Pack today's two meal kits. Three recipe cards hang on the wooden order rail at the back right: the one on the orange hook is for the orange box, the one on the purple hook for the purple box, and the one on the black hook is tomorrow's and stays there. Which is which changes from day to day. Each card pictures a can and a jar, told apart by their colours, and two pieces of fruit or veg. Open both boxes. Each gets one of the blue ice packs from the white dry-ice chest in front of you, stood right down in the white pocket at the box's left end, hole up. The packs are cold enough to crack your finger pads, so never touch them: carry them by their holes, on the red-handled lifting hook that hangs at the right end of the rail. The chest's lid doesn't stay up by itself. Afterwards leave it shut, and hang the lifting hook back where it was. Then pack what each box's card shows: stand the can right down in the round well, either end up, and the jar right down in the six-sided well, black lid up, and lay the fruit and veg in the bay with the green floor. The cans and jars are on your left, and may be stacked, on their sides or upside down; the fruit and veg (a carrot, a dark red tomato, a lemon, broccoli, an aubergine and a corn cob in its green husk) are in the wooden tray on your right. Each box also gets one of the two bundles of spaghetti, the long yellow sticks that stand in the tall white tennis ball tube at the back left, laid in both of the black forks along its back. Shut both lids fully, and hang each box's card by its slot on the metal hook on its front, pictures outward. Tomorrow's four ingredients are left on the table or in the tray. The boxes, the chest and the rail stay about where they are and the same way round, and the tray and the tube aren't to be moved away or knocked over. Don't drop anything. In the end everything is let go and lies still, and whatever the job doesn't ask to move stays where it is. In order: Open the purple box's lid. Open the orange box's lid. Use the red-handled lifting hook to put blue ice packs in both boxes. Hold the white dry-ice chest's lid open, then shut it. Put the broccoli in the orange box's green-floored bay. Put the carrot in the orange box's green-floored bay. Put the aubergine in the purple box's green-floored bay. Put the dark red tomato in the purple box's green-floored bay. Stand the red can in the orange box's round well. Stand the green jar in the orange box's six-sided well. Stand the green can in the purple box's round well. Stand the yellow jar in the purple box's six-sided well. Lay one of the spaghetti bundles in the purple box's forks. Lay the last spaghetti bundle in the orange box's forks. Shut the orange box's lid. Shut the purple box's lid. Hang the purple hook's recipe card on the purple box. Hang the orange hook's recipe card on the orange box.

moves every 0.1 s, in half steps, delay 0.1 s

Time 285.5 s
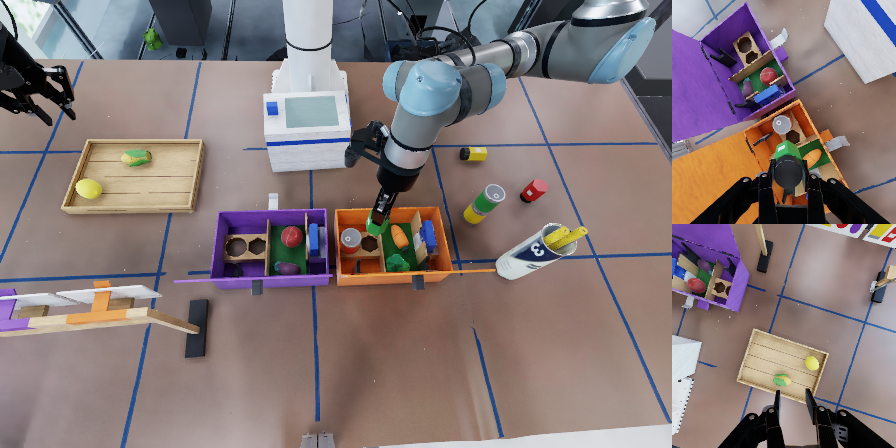C564 R369626362500600500408500461040 L535653325493599485544517588042

hold
L498530499
L499596498499502502490
L501662498
L505682505
L505648505
L506600508
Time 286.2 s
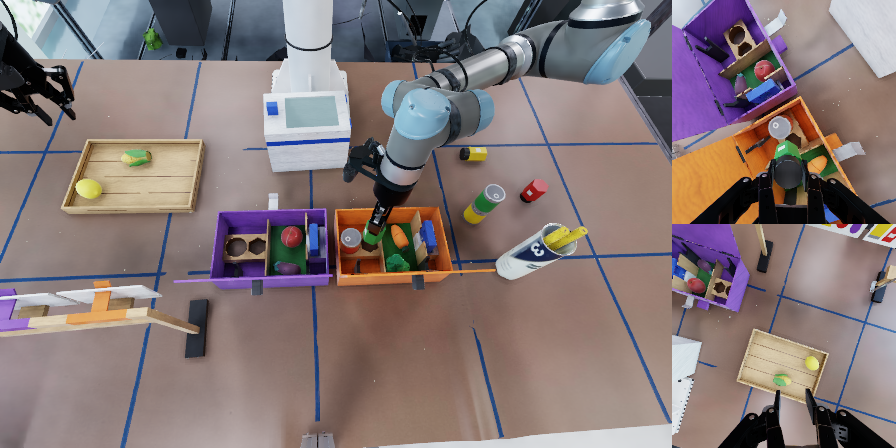C564 R369626362500600500408500461040 L535667324492598484544518588042

L504558507
L502530507
L500518506
L501510504
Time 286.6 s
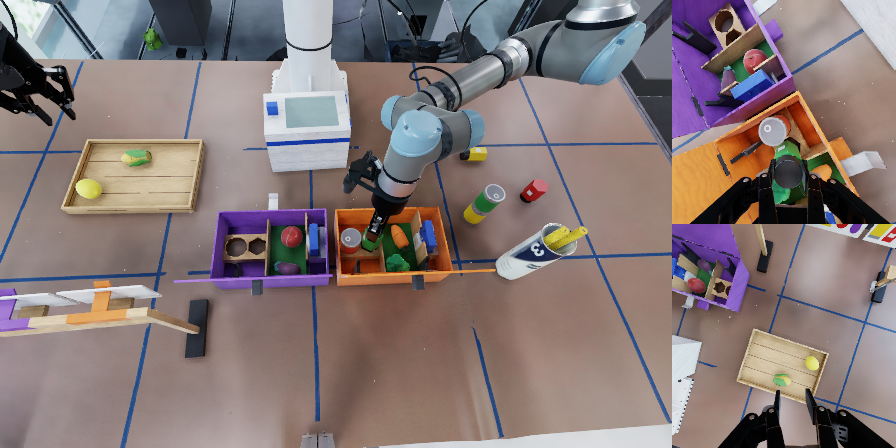C564 R369626362500600500408500461040 L535676325492598484544518588042

L501508504
L501504502
hold
hold
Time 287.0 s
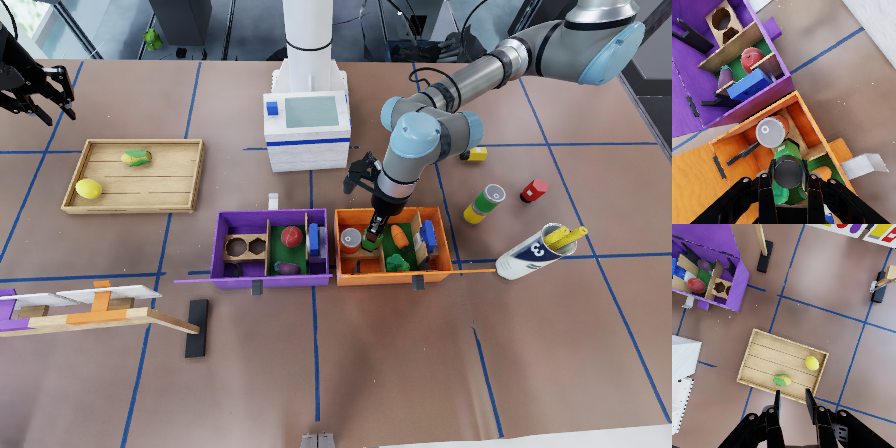C564 R369626362500600500408500461040 L535677325492598484544518588042

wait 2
L498504499
L498512499499502502490
L500512500
L501512504
L504512507
L502512507
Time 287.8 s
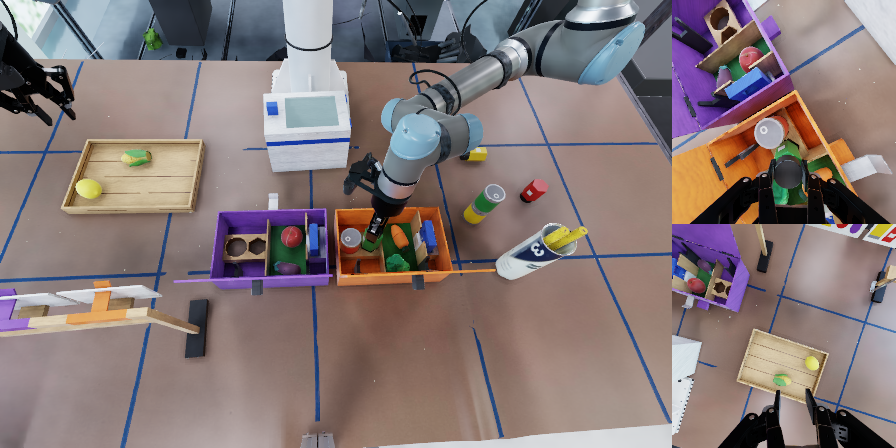C564 R369626362500600500408500461040 L536678325491598484545518588042

L501514502502500499490
L498514499509500496490
L497514495514500493490
L495512495517500492490
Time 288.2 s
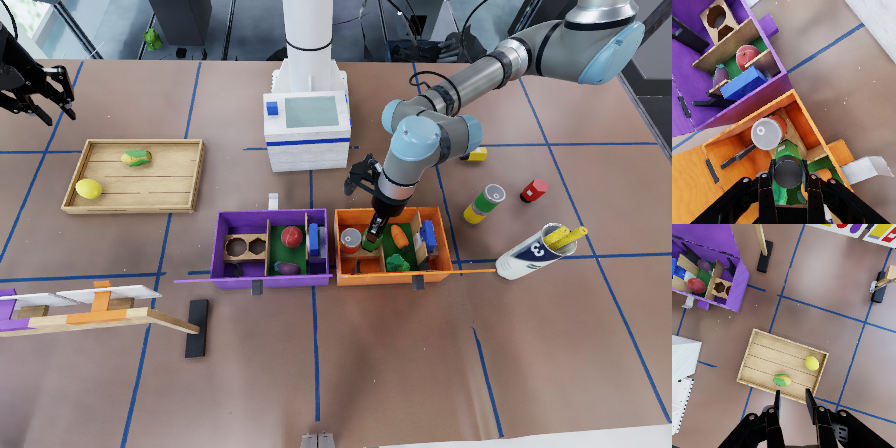C564 R369626362500600500408500461040 L536680326492599485545517588042

L496508491517500492490
L496506491517500492490
L496506491514500493490
L496506491512500493490
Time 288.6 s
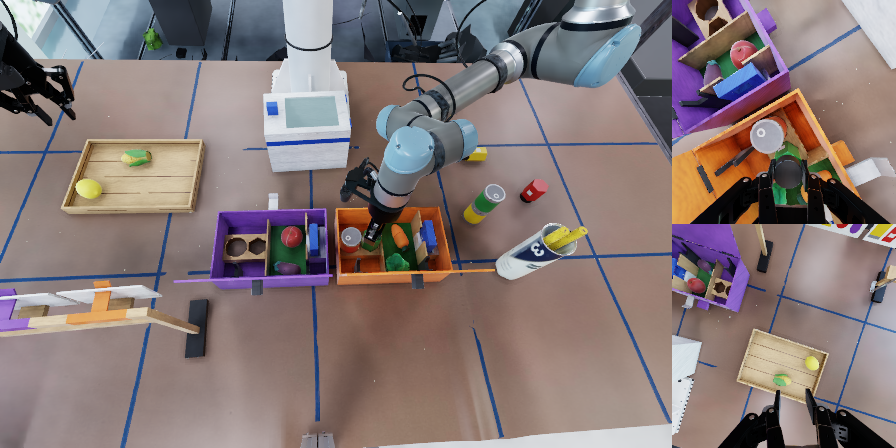C564 R369626362500600500408500461040 L535682326495600492546509589042

L498504491512500495490
L498504493510500494490
L498502493509500496490
L498502493507500498490
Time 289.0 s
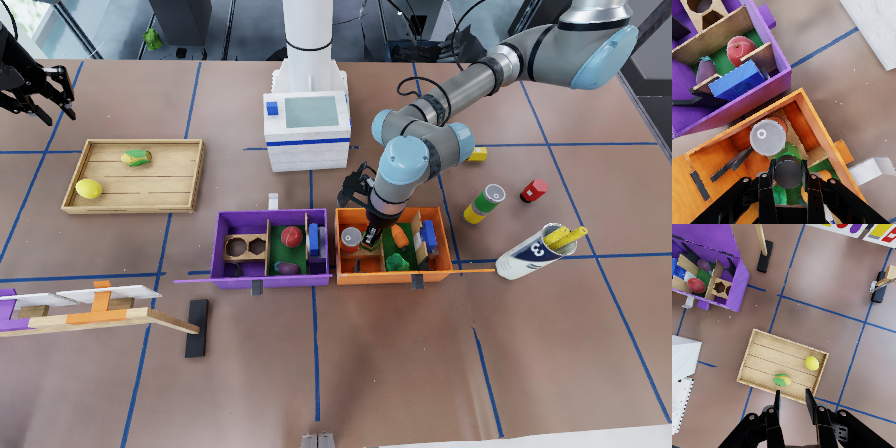C564 R369626362500600500408500461040 L535683325498600497546503589042

L498502493
L499504496
L499504496
L499504496
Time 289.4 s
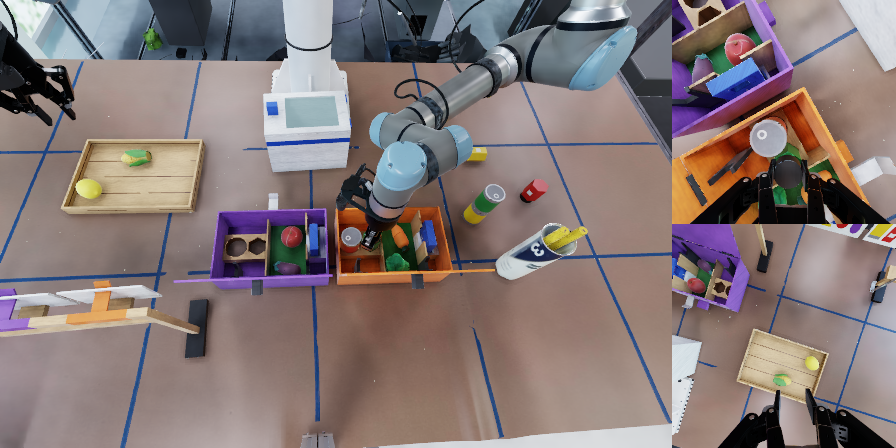C564 R369626362500600500408500461040 L535684325499600500546501589042

L499504496
L497504495
L497504495
L497502497
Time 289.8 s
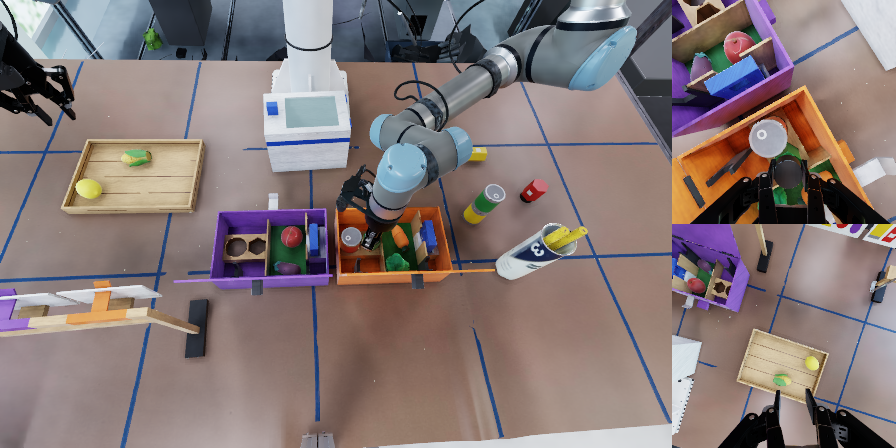C564 R369626362500600500408500461040 L535685325499600500546501589042

L497500497
hold
L500500500
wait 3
L500500500500500500514
L500498500500500500507
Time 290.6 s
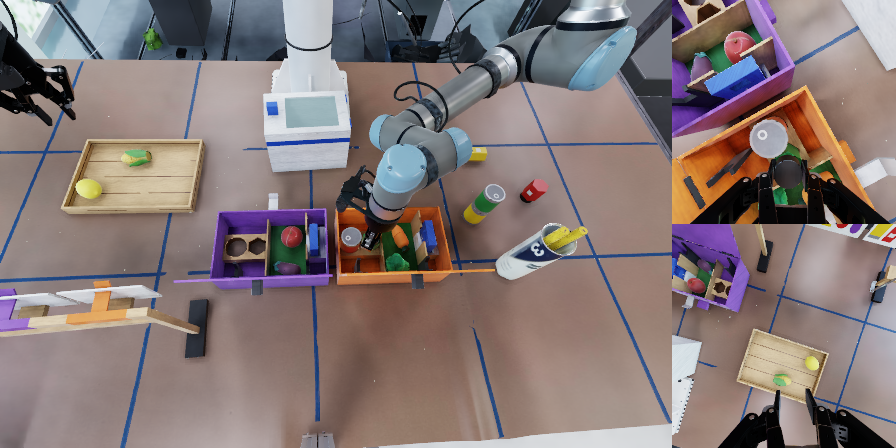C564 R369626362500600500408500461040 L535685324499600500546501589042

L500498500500500500507
L500498500500500500507
L500460500500500500507
L500422500
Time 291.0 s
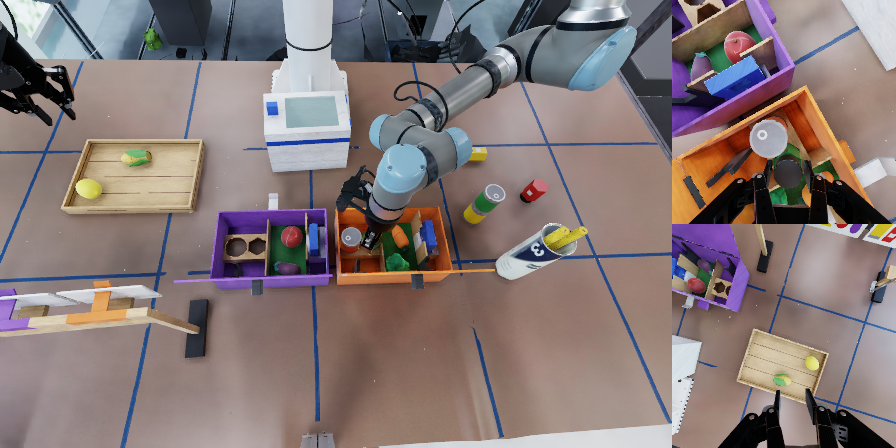C564 R369626362500600500408500461040 L535684325499600500546501589051

L500402506
L501394511
L500388537500500500529
L499382560500500500529
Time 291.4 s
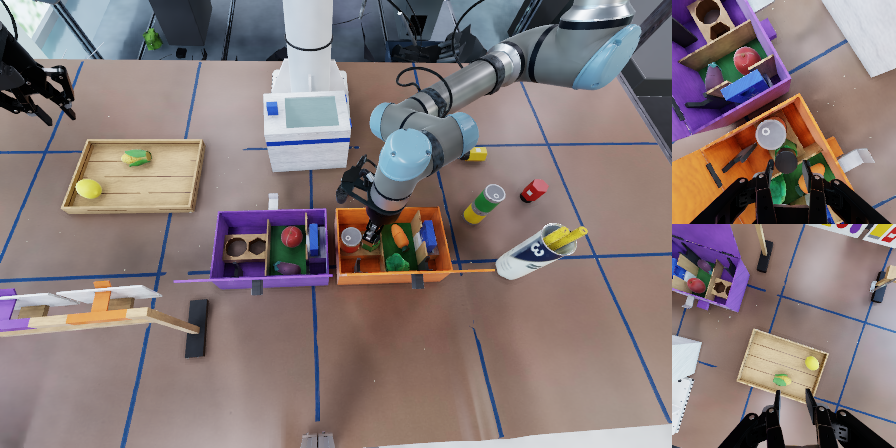C564 R369626362500600500408500461040 L535675326499600500546500589049

L498376578500500500529
L497370590500500500529
L497368598500500500521
L496368602500500500507
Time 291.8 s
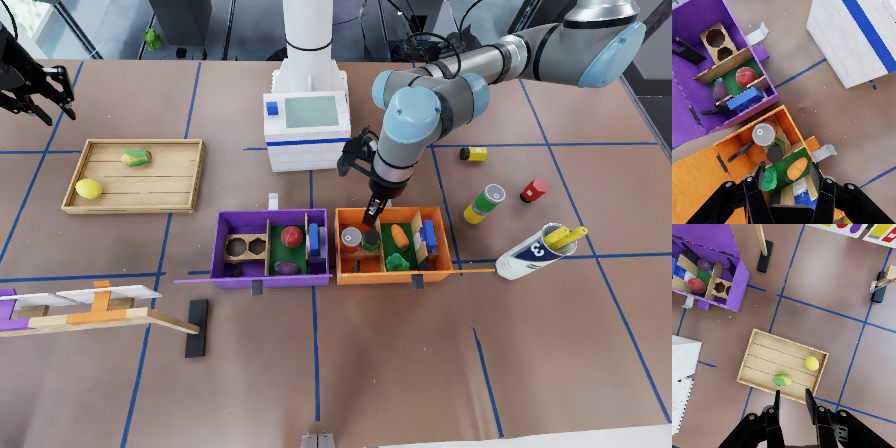C564 R369626362500600500408500461040 L534660334499600500546500589075

L495370606
L495368606
L495368606
L495368606
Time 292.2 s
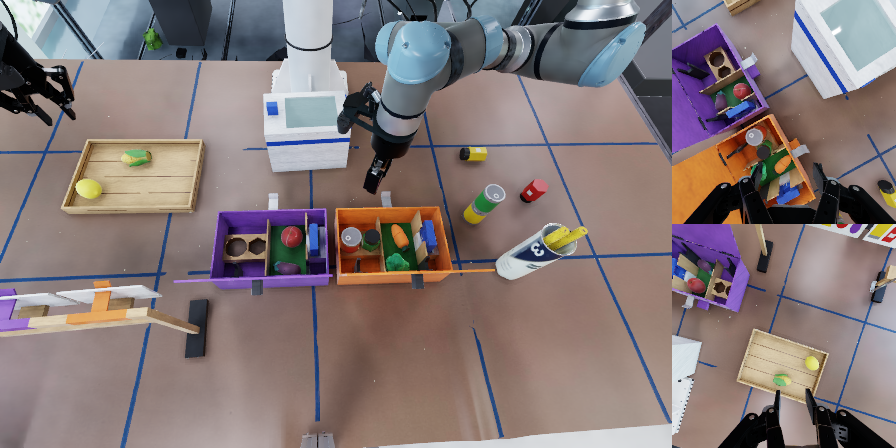C564 R369626362500600500408500461040 L533644346499600500546500589078

L495368606
L493368606
L494398579
L496430555
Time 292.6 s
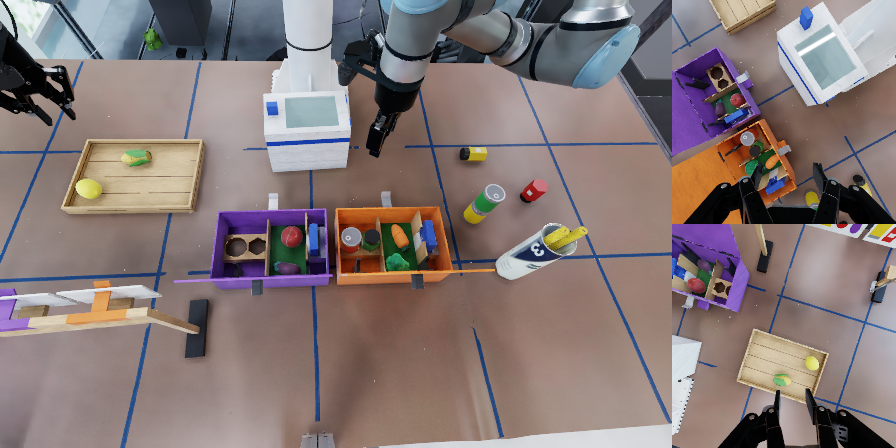C564 R369626362500600500408500461040 L533629359499600500546500589078

L498460531
L498480516
L498490508
L497494503
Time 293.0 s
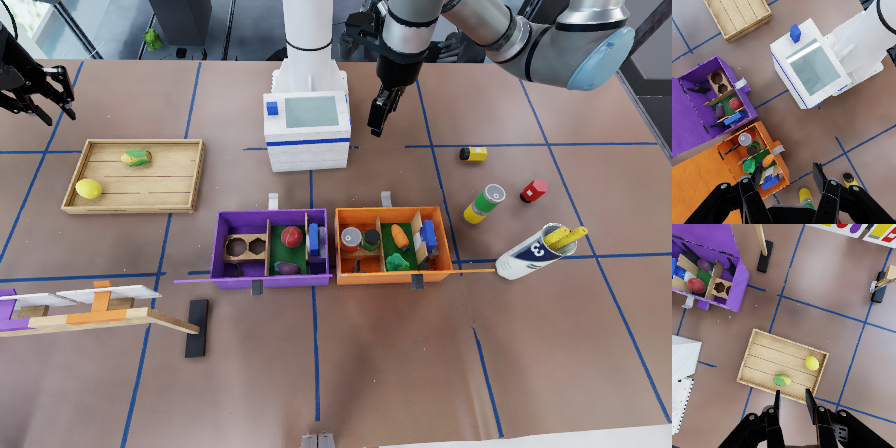C564 R369626362500600500408500461040 L533622364499600500546500589078

L496496501
hold
hold
hold
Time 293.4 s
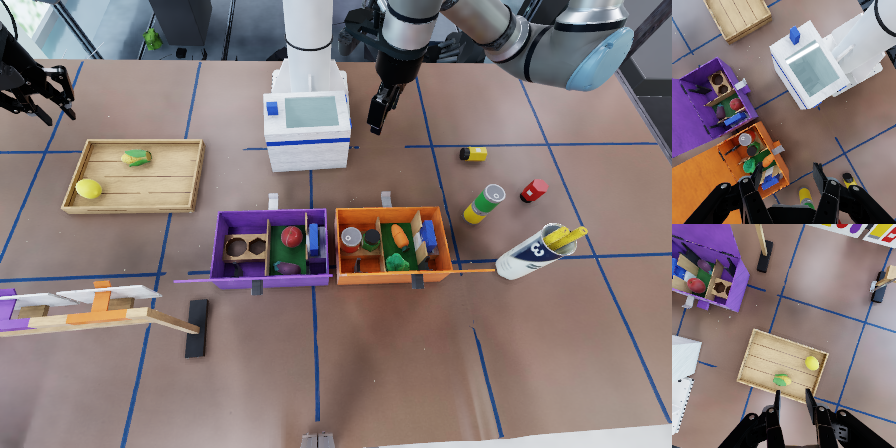C564 R369626362500600500408500461040 L533622364499600500546500589078

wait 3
L512510495498502499500
L539532479497508497500
L583566460491518494500
L638600441488528491500
L694628425483538487500
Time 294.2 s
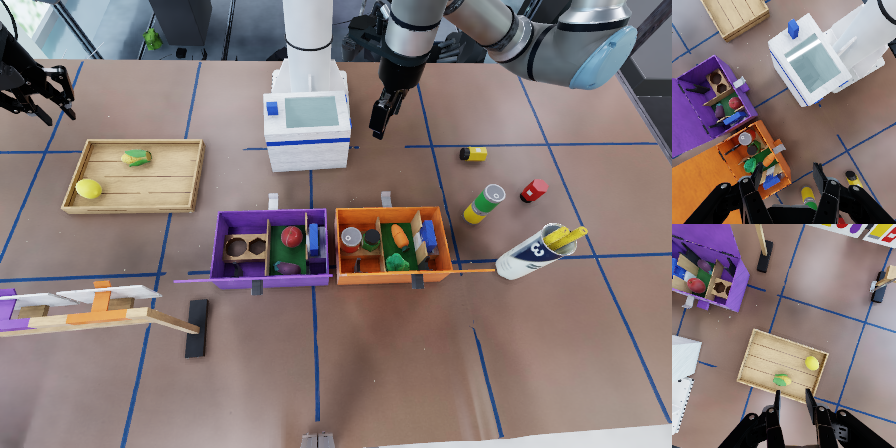C564 R369626362500600500408500461040 L536625362500600499549501587078

L667606441485532488500
L705616443483538485500
L739616449484542483500
L698592463487536486500
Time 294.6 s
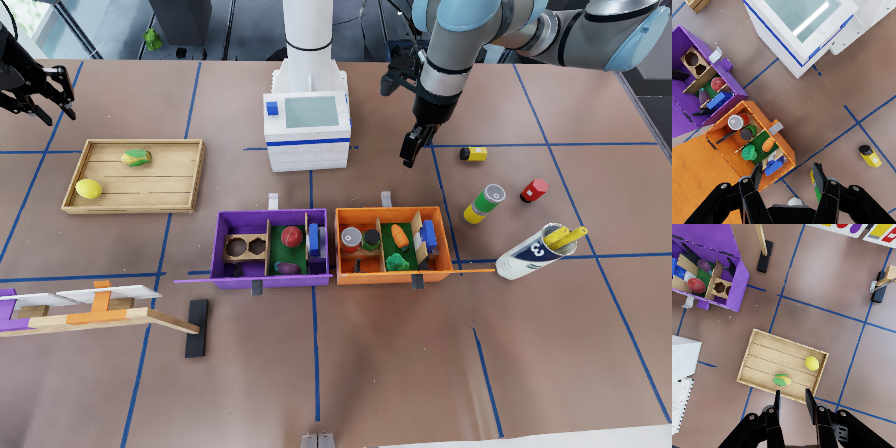C564 R369626362500600500408500461040 L557639354504600492562504579078

L727592471486540482500
L740584485487540480500
L693564491490532483500
L698556501490532483500
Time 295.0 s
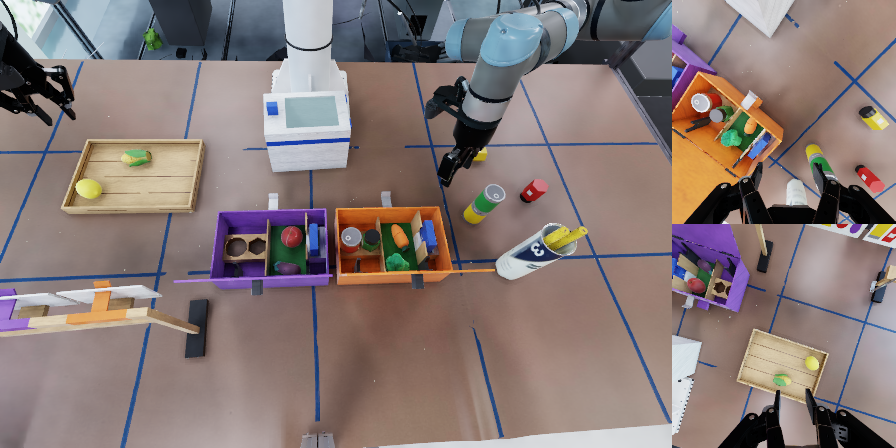C564 R369626362500600500408500461040 L583651350509598485574504567078

L680544506491528485500
L653534509493522488500
L610522508494516490500
L571512506496510493500
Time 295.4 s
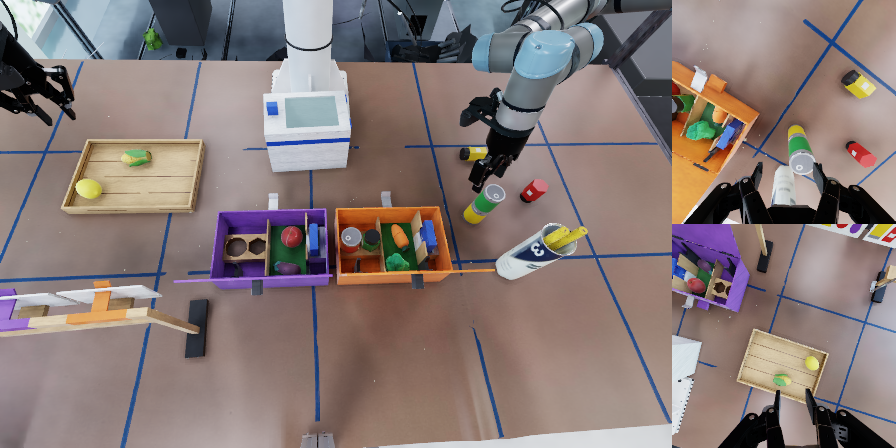C564 R369626362500600500408500461040 L604657351513597480582501557078

L538504504497504495500
L522502502
L512500501
L508498500
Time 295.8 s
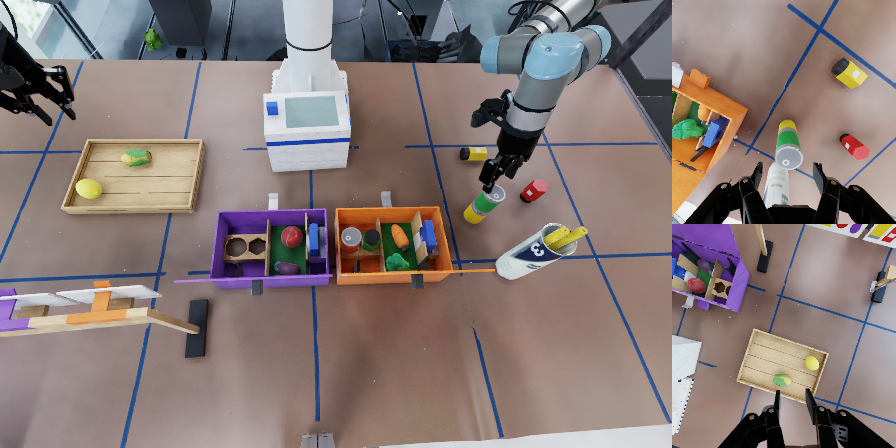C564 R369626362500600500408500461040 L610658351514597478584500555078

L504498501
hold
hold
hold
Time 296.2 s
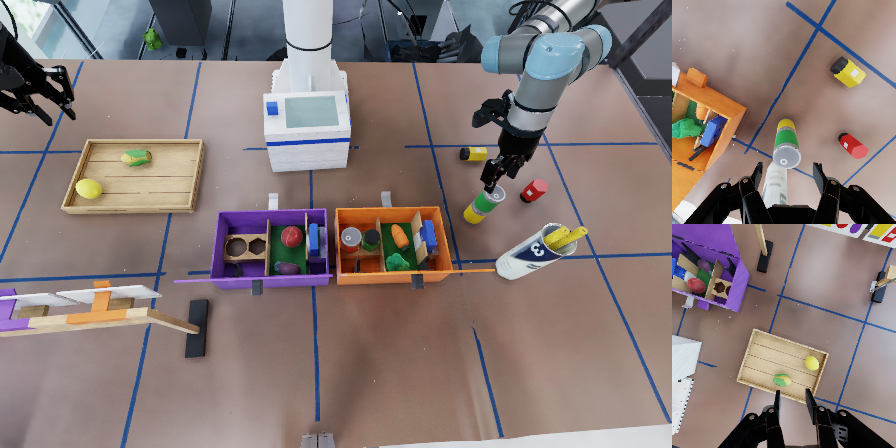C564 R369626362500600500408500461040 L611658351515596478583500555078

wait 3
L501512498
L502524494
L504536493
L504544493
L504550493
L504550493
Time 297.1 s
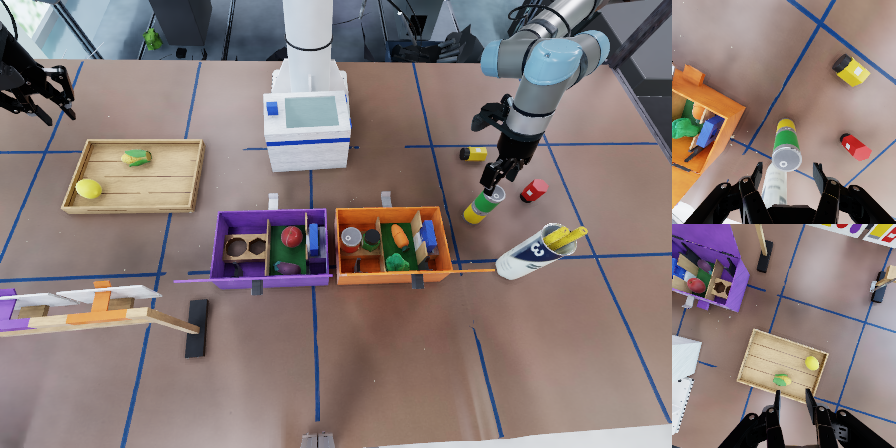C564 R369626362500600500408500461040 L612661351515596478583500555078

L504552493
L502544494
L501538496
L501532496
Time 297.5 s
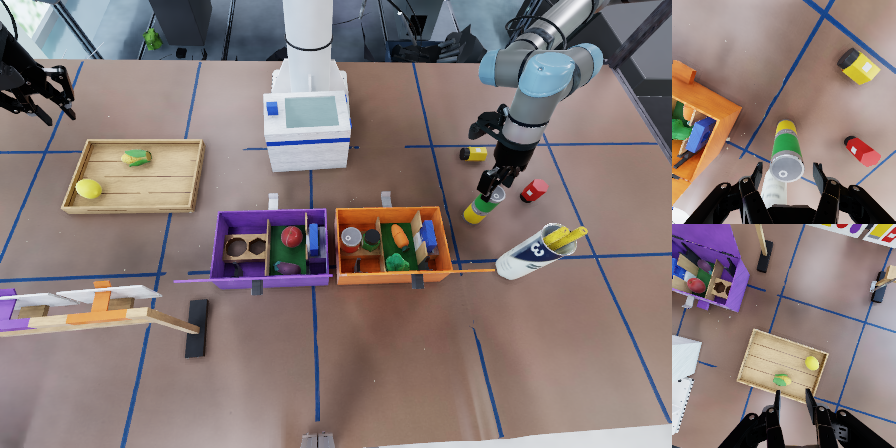C564 R369626362500600500408500461040 L612667350515596478583500555078

L499522498502502501460
L498514499502502501460
L498508499500502500460
L498504501
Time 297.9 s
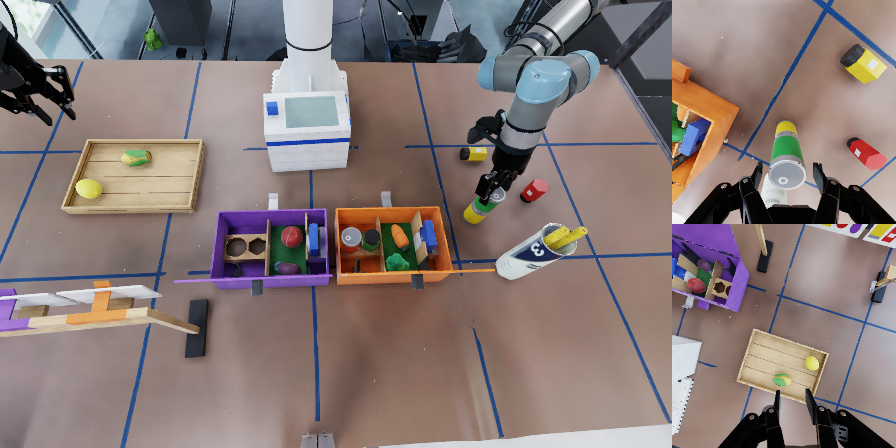C564 R369626362500600500408500461040 L613669349515597478583500555074

L498502501500500500460
L499502502500500500460
L499502502500500500460
L499500502500500500460
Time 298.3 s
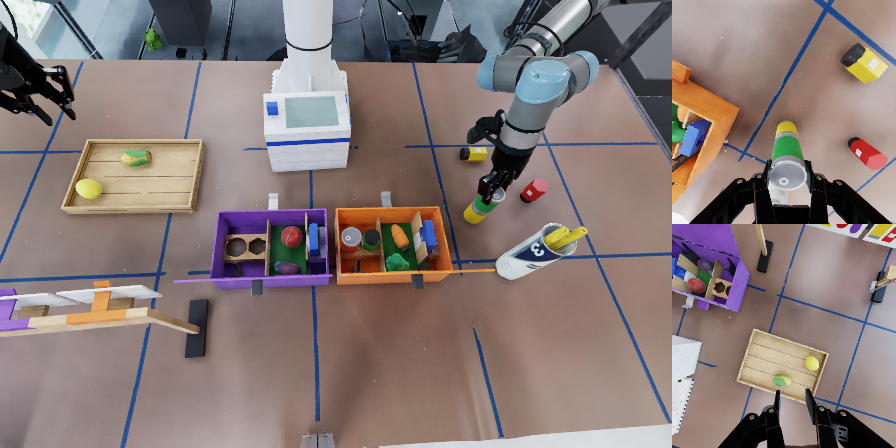C564 R369626362500600500408500461040 L612669349514596478584500555053

L499482502502500501460
L499464502
L492444500
L486426496
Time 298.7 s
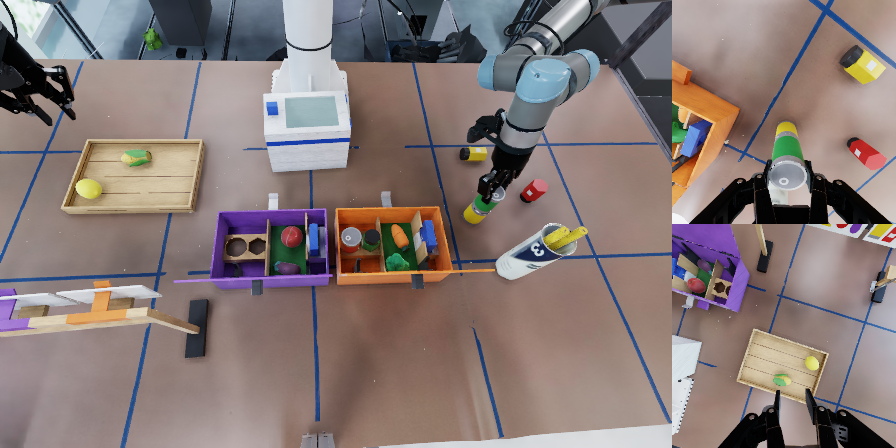C564 R369626362500600500408500461040 L612668350514597479584500555053

L461406492
L437388488
L417376484
L405368483
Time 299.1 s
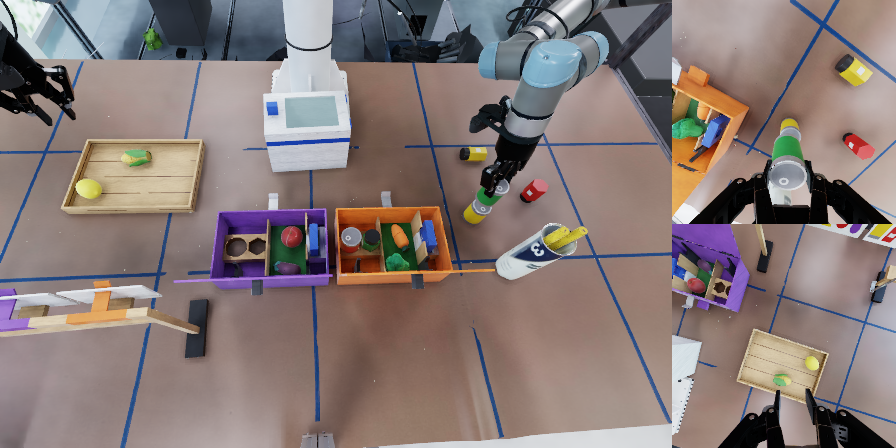C564 R369626362500600500408500461040 L608658349514597479584499555053

L399364482
L397362483
L395360483
L395360483
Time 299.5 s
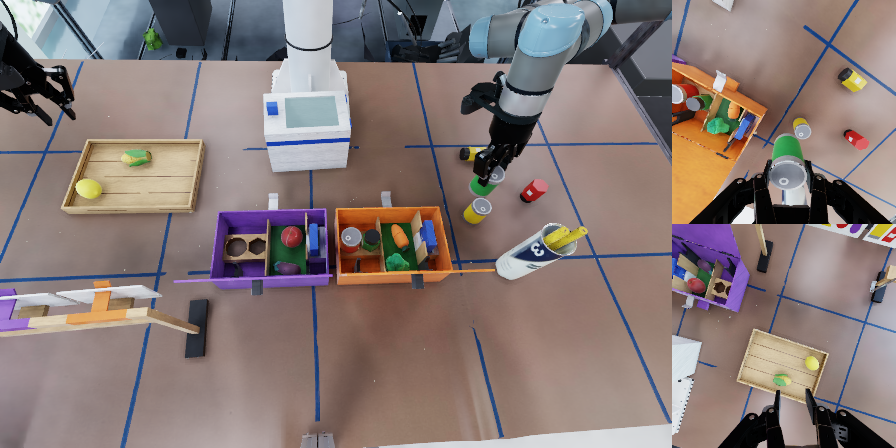C564 R369626362500600500408500461040 L596643346514597479584499555053

L421392487
L446424492
L470456494
L486476498
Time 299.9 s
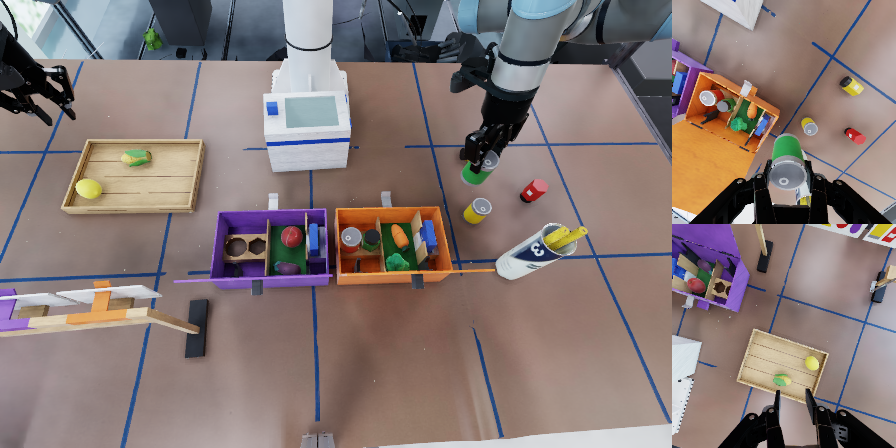C564 R369626362500600500408500461040 L586629345514597479584499555053

L494486498
L498492499
L498494499
hold
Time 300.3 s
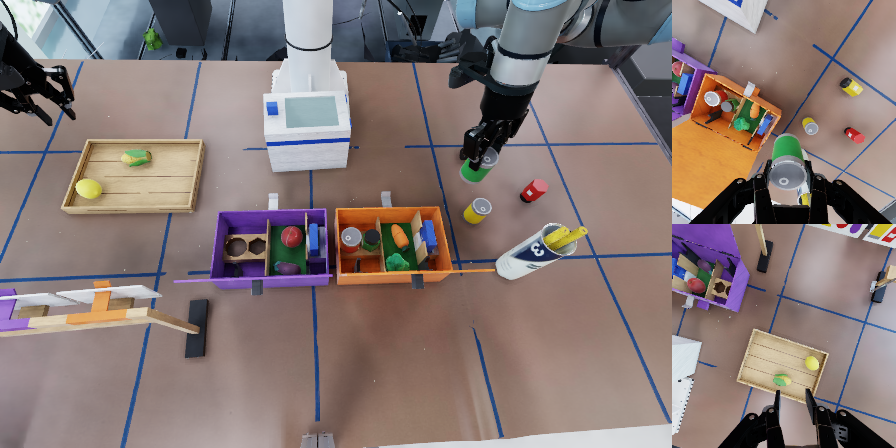C564 R369626362500600500408500461040 L585627345514597479584499555053

hold
hold
L495506495500502500490
L478516482500510500490
L451530464501522498490
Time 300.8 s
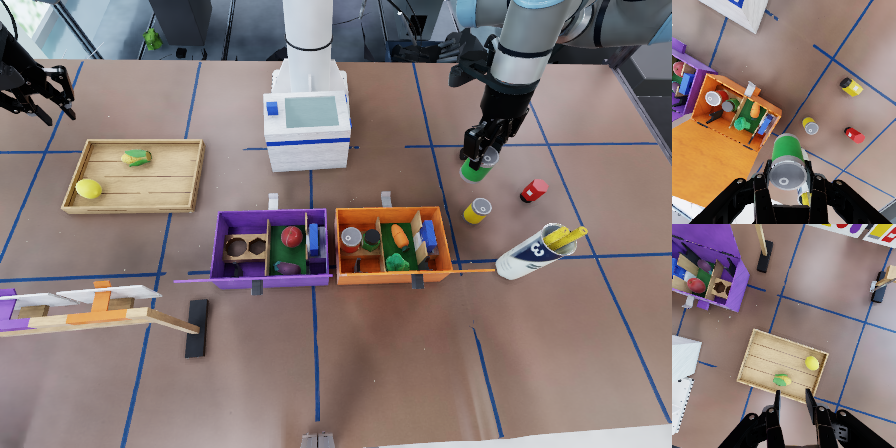C564 R369626362500600500408500461040 L584627344514597479584500555053

L416548443503538497490
L375566424503554495490
L336582407504568493490
L298592397504582493490
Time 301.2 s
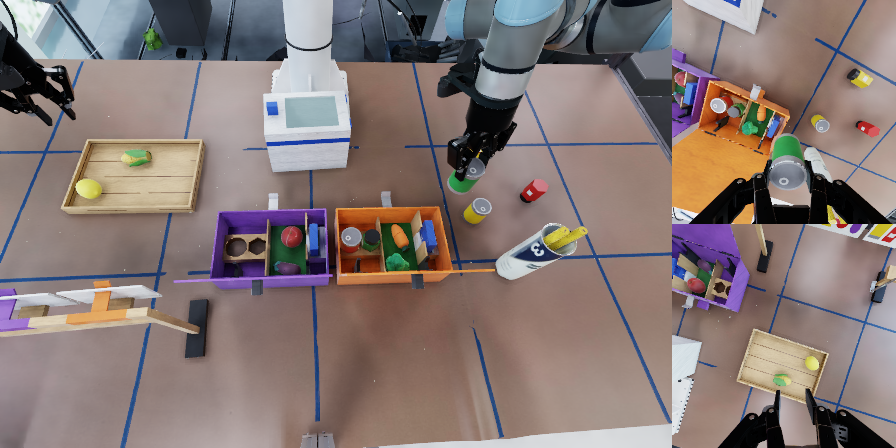C564 R369626362500600500408500461040 L576631338512597478590499543053

L264600392504592491490
L309580418502574492490
L285580422502580492490
L262580431500588492490
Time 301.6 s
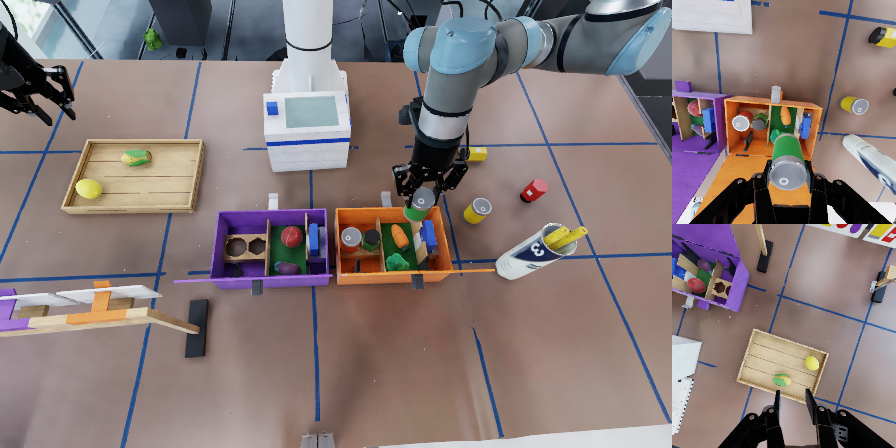C564 R369626362500600500408500461040 L551642326507597476599495510053

L305564448502570494490
L273566452500580494490
L248564460498586491490
L294550473498570493490
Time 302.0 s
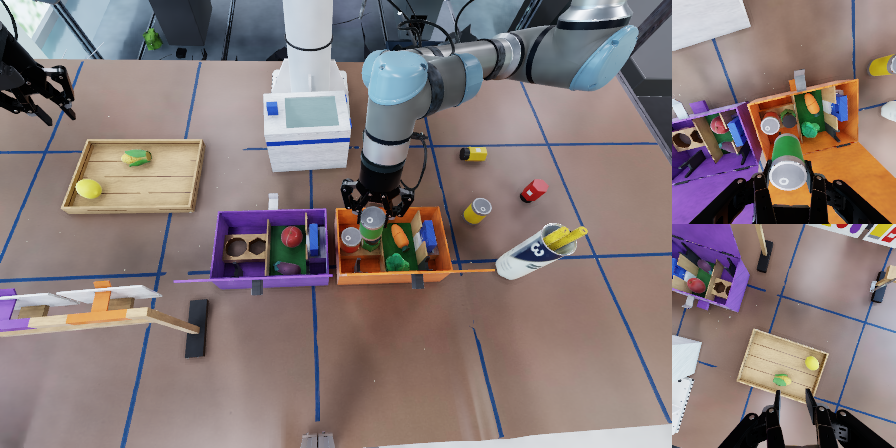C564 R369626362500600500408500461040 L526650318502597474597492478053

L267548480498578493490
L252544490496584493490
L300534497497568495490
L283530507495572495490
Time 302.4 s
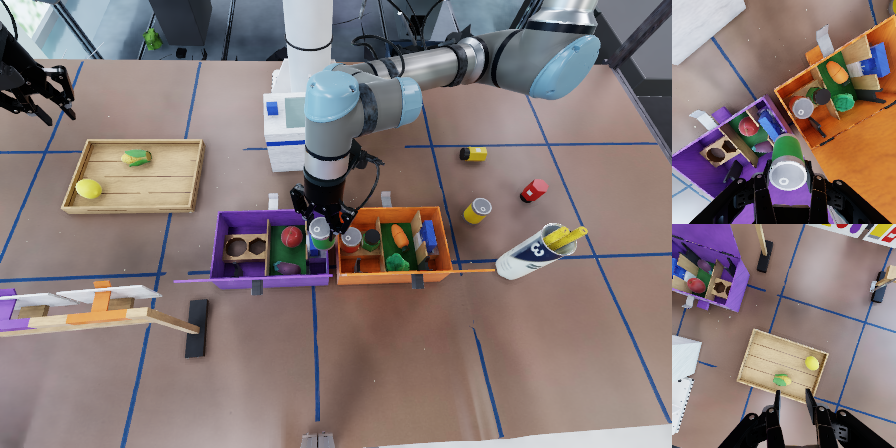C564 R369626362500600500408500461040 L498656315496596474585489448053

L279524516493574494490
L268520526493576494490
L272514533493576496490
L294508537493568496490
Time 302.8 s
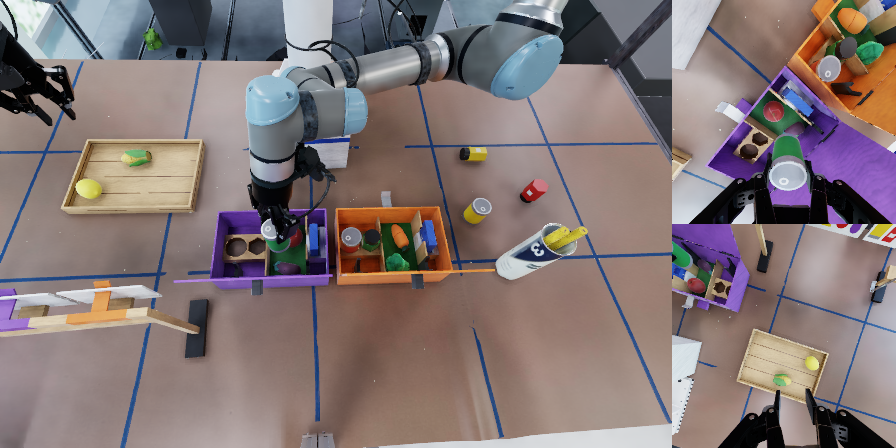C564 R369626362500600500408500461040 L472659315490596473565486425053

L329504536493556496490
L374502531495542497490
L418500522496528499490
L452502516498516499490
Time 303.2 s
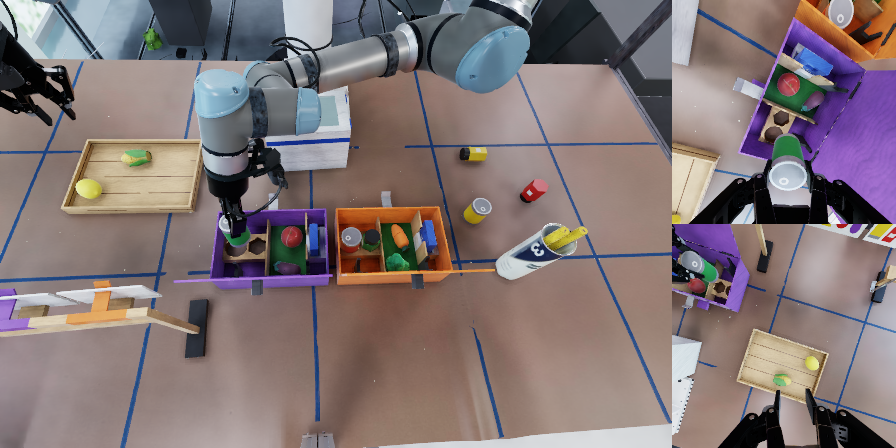C564 R369626362500600500408500461040 L451659319485595474544483412053

L475502510500508500490
L485504509
L492504506
L494504507
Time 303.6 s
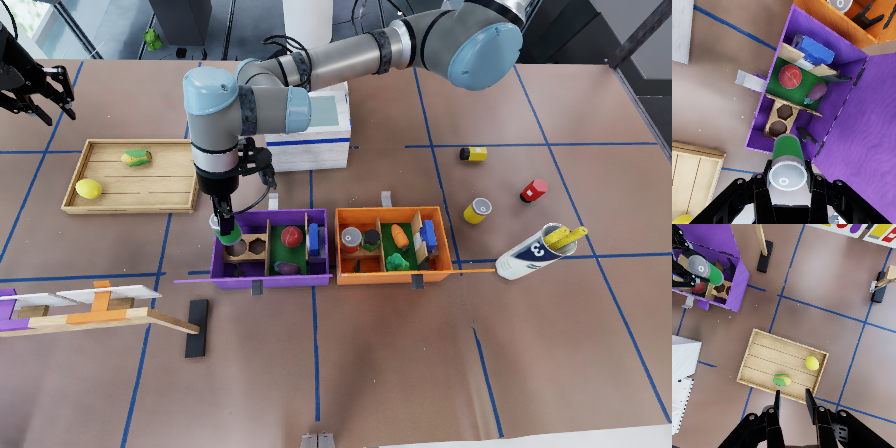C564 R369626362500600500408500461040 L447659320484595474540482410053

L495504505
L497502505
hold
hold
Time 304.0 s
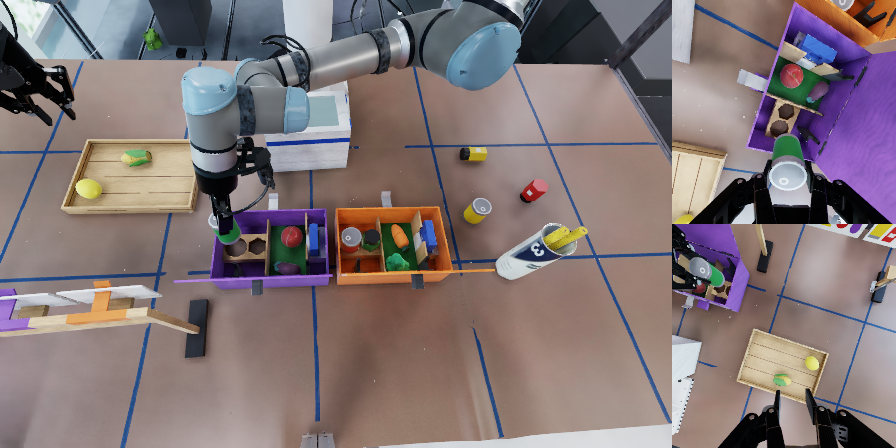C564 R369626362500600500408500461040 L446659320484595474540482410053

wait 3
L499522498
L495572497
L492620498499500502490
L494632500
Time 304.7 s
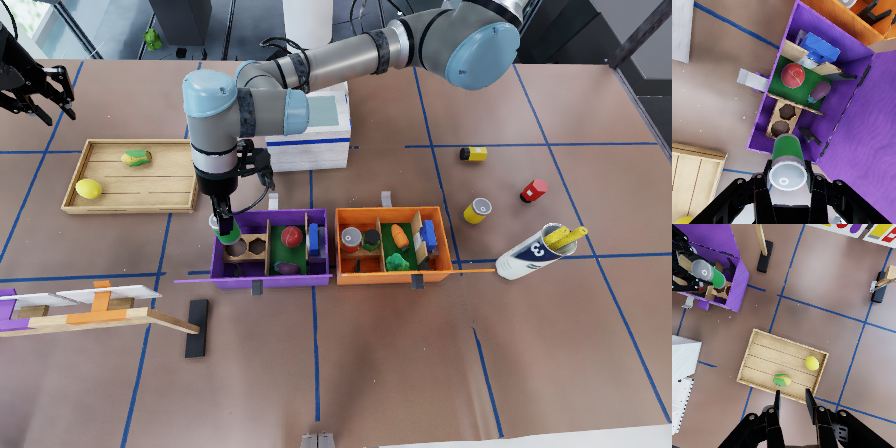C564 R369626362500600500408500461040 L446662321484595474540483410053

L496606501
L498570501
L500540500
L500520500
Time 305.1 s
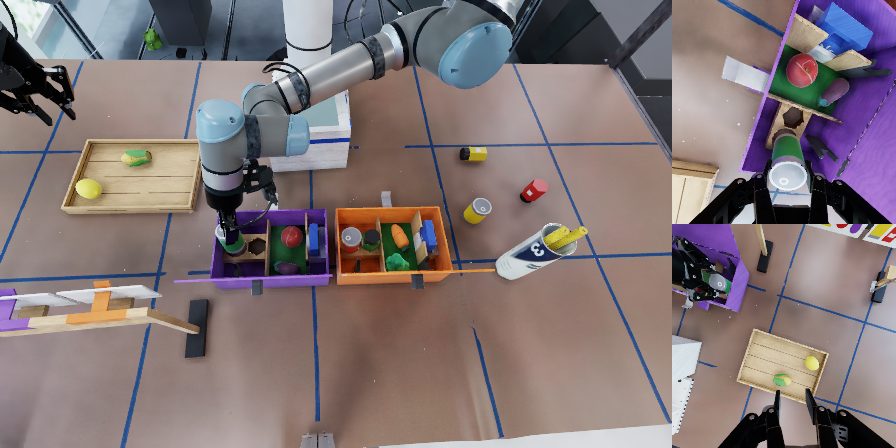C564 R369626362500600500408500461040 L445675321483595474540483410053

L500510500
hold
hold
hold
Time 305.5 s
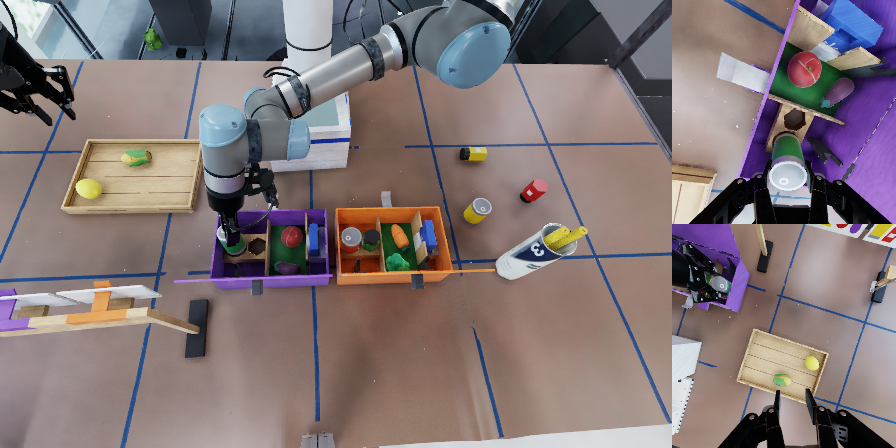C564 R369626362500600500408500461040 L445677321483595474540483410053

L500496500
L500496500
L500496500
L500496500
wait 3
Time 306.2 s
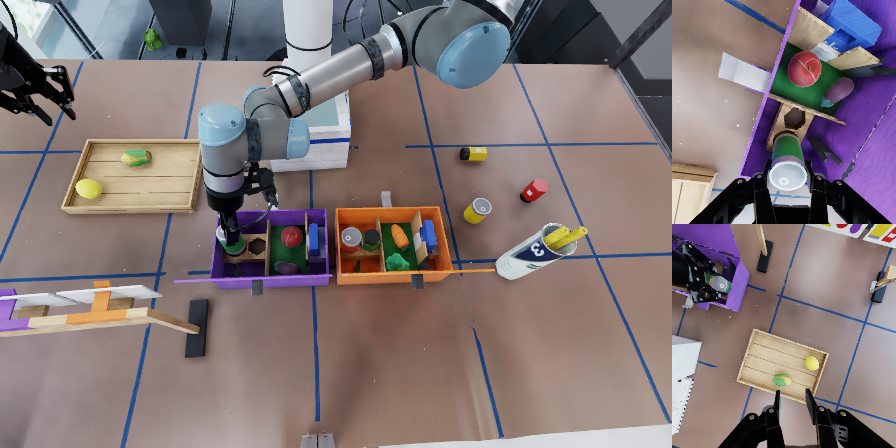C564 R369626362500600500408500461040 L445677321483595474540483410053

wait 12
L501506498
L501514498
L500514500
L497512503
L492506508
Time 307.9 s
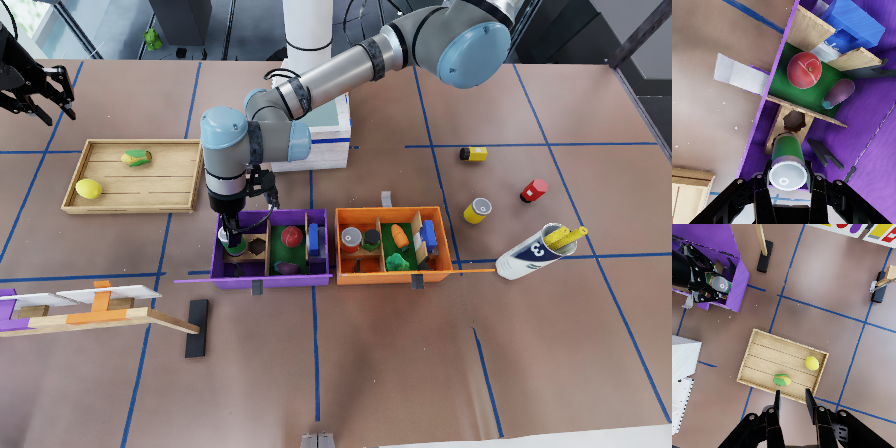C564 R369626362500600500408500461040 L446679321483595474540483410053

L492506508
L492510508503502503490
L492512506509502504490
L495514503513502507490
